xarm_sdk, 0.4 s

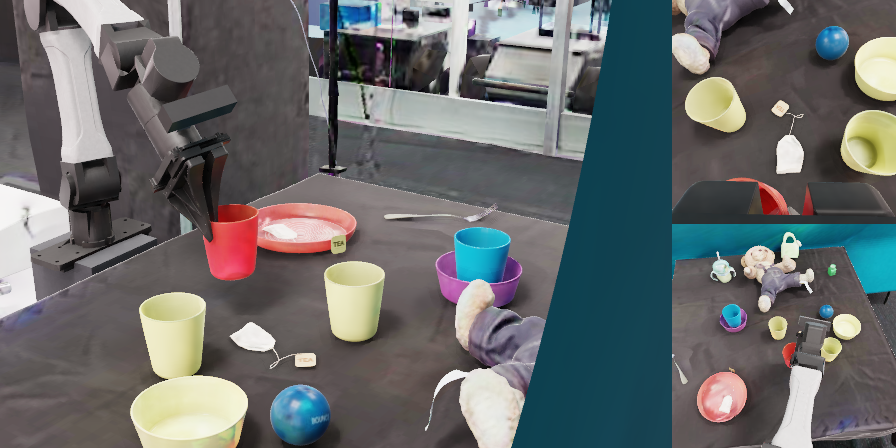R 340 -100 128, 69 -11 -72, -28 -95 -11, 5. Camera 1081 -919 568, -52 77 -37, 83 56 0
arm.set_servo_cartesian([340.5, -100.4, 128.1, -171.0, -43.4, -22.5])
arm.set_gripper_position(57)

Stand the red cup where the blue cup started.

arm.set_servo_cartesian([290.4, -83.7, 105.2, -170.2, -42.3, -23.1])
arm.set_gripper_position(0)
